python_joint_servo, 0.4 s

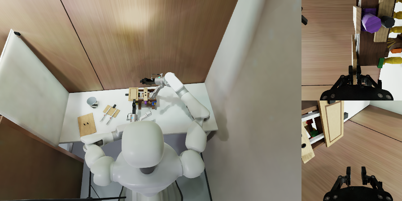R joints 101 21 -109 -48 -10 -46 10, 654 1 295, 38 79 -49, -8 55 83, 22. L joints -54 32 91 -100 7 66 29, 568 84 160, 100 -4 0, 0 1 -100, 7. Camera -136 -29 1298, 52 -2 -85, -7 -100 -3
right.servo_j([1.757, 0.374, -1.896, -0.844, -0.167, -0.794, 0.171])
right.gripper.move(0.022)
left.servo_j([-0.945, 0.561, 1.590, -1.749, 0.117, 1.145, 0.505])
left.gripper.move(0.007)

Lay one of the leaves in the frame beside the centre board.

right.gripper.move(0.023)
left.servo_j([-0.941, 0.480, 1.596, -1.705, 0.122, 1.183, 0.507])
left.gripper.move(0.000)
